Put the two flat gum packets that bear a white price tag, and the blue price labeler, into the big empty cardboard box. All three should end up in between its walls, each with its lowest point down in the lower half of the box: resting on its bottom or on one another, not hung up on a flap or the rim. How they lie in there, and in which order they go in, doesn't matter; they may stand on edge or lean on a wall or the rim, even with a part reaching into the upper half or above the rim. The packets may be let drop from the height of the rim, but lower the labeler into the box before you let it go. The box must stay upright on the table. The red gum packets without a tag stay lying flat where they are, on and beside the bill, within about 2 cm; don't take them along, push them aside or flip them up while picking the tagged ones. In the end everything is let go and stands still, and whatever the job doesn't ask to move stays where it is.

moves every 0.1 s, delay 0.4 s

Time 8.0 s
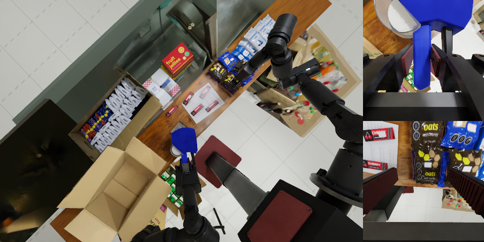C587 R573716315499600502565499576086e625685305 L504703208497596529600501508029e456654134

L470446486500521499490
L454466477501512499490
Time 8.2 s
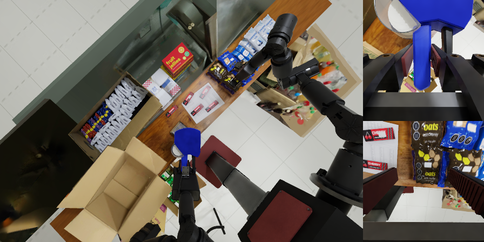C587 R573716315499600502565499576086e625685305 L504690208501596529599502490029e456647137

L443482471501504499490
L439496468500503499490e477511465
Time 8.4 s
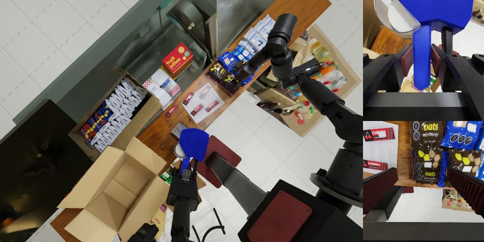C587 R573716315499600502565499576086e625685305 L503675208508596528596501471029e454639138

L439503467500503499490e480515464
L439505467500502499490
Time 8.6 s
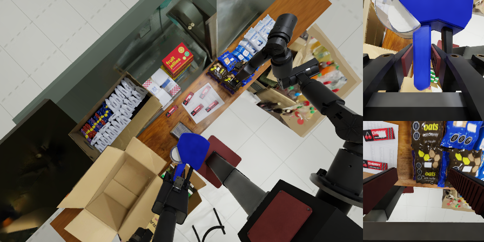C587 R573716315499600502565499576086e625685305 L495666205512596527591501458029e451635135

L438506467499502499490
L438506467499502500490
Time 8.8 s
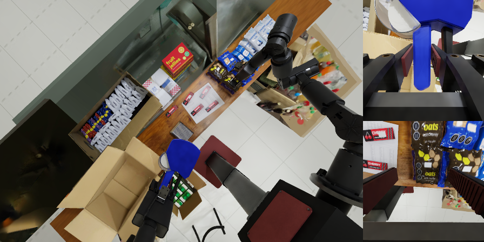C587 R573716315499600502565499576086e625685305 L483663198513596527589501454029e446635128

L439505466500502500490
L439505466500502499490
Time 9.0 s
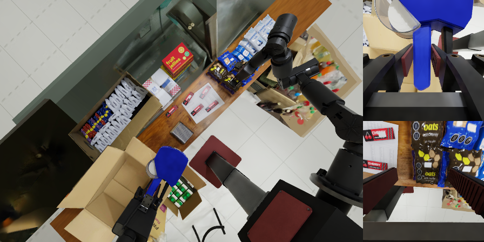C587 R573716315499600502565499576086e625685305 L470664191514596526587500450029e442638120

L439505466500502499490
L447505471500501499490
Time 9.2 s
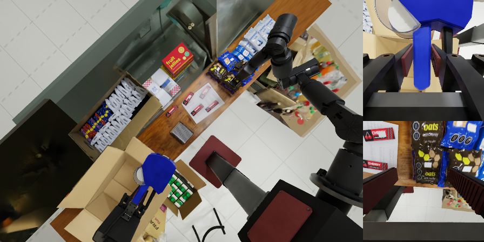C587 R573716315499600502565499576086e625685305 L457665184515596525585500448029e438639112

L455504475500501499490e497497487
L470502484e499497495
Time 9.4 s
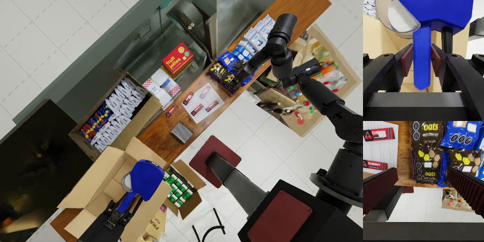C587 R573716315499600502565499576086e625685305 L445666177516596524583500445029e436639105

L482501491
L492500496
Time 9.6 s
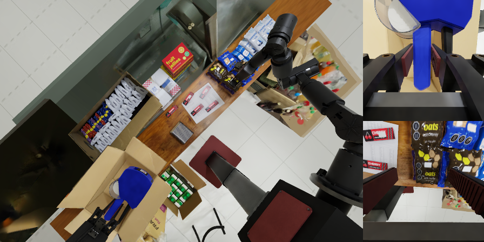C587 R573716315499600502565499576086e625685305 L432668171517596524582500442029e434639099

L498499499
hold
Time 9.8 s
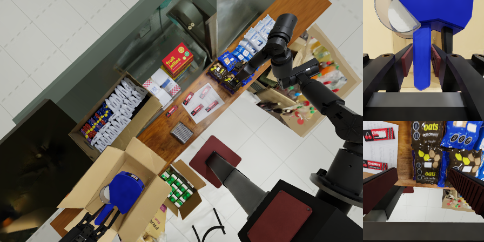C587 R573716315499600502565499576086e625685305 L424668166518595524581499441029e434638096

hold
hold
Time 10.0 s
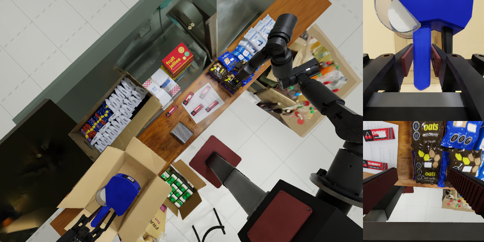C587 R573716315499600502565499576086e625685305 L421669164518595524581499442029e433638096

L500506500
L500512500
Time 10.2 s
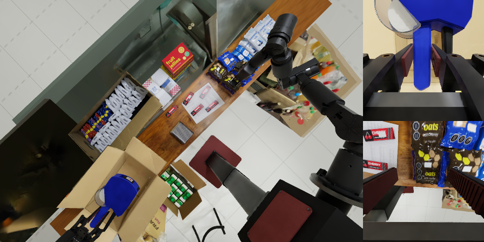C587 R573716315499600502565499576086e625685305 L420669164518595524581499442029e433638095

L500527500
L499540500
L499554498
L500564498
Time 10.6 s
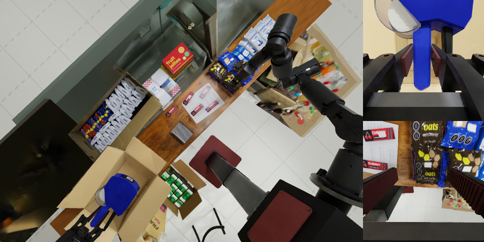C587 R573716315499600502565499576086e625685305 L421670164518595524581499442029e433639095

L501568498
L501569497
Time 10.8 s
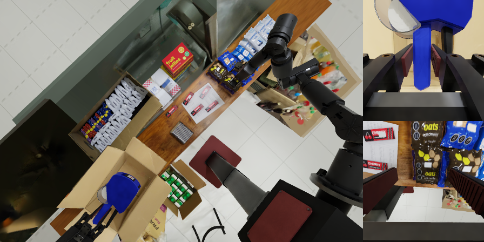C587 R573716315499600502565499576086e625685305 L420676165518595525581500442029e434642092

L501567498
L501566498e514532490
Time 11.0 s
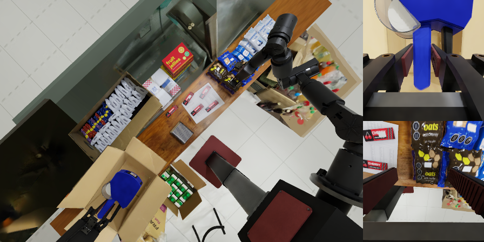C587 R573716315499600502565499576086e625685305 L420687165518595525581500442029e435649088

L502555498e513527494
L502545499
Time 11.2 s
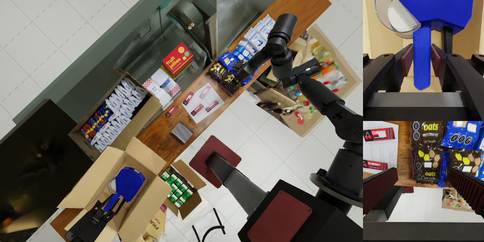C587 R573716315499600502565499576086e625685305 L420701165518595525581500442029e437656083

L501531499
L501521499
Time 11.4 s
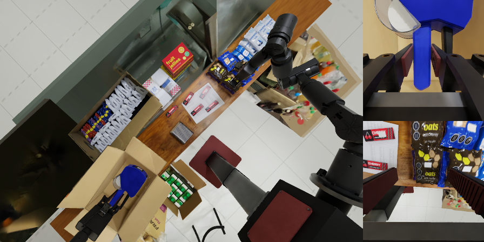C587 R573716315499600502565499576086e625685305 L420715164518595524581500442029e439662080

L501517500
L501516500
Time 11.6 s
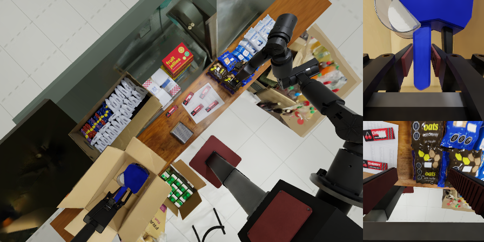C587 R573716315499600502565499576086e625685305 L420726164518595524581499442029e442667078

L501514500
L500512500
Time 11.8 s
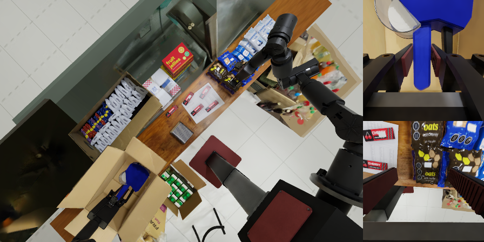C587 R573716315499600502565499576086e625685305 L420732163518595524582499442029e443670077

L500507500
L500502500
